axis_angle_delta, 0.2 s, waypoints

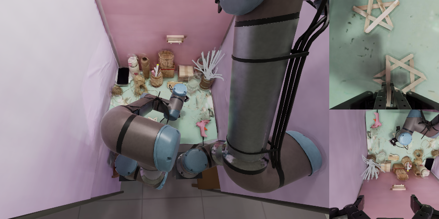R 384 -233 724, 48 0 -88, 1 100 1, 88. L 343 -109 36, 0 0 -100, 99 16 0, 9. Camera -91 3 999, 44 -4 -90, -3 -100 2

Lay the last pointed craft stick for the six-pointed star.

left position: 0.0 0.1 -1.5; rotation: 0.04 0.06 1.00 2.6; gripper: 0.8
